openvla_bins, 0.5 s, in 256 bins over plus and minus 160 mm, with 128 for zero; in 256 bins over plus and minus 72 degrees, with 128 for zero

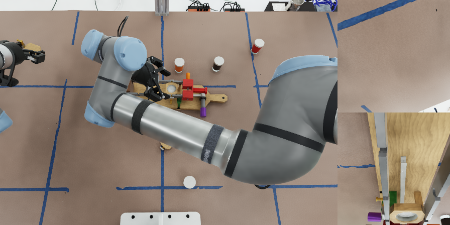R -1 -95 792, 66 27 70, 3 -94 34, 87. L -522 -240 837, -3 -38 92, -92 -34 -17, 75. Camera 813, 2 -35 -94

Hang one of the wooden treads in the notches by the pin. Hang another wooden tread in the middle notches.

138 196 123 161 84 146 255 203 146 108 127 120 210 102
